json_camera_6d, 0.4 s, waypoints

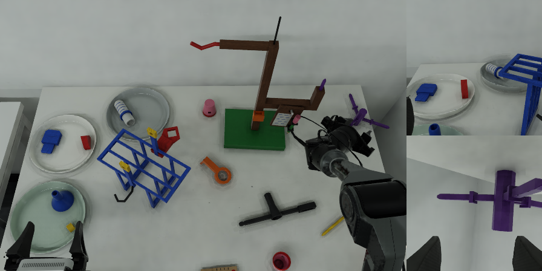R 414 -19 970, 69 -29 67, -67 -61 43, 48. L -293 185 716, -2 -82 57, 100 -1 2, 89. Camera 912, 0 -50 -87
{"right": {"position": [0.414, -0.019, 0.970], "rotation": [-0.283, 0.743, 0.607, -0.671, -0.605, 0.428], "gripper": 0.048}, "left": {"position": [-0.293, 0.185, 0.716], "rotation": [0.014, -0.566, -0.824, 1.000, -0.006, 0.021], "gripper": 0.089}}

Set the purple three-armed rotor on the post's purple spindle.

{"right": {"position": [0.426, -0.024, 0.970], "rotation": [-0.294, 0.669, 0.683, -0.568, -0.697, 0.438], "gripper": 0.050}, "left": {"position": [-0.293, 0.185, 0.716], "rotation": [0.013, -0.565, -0.825, 1.000, -0.006, 0.020], "gripper": 0.089}}
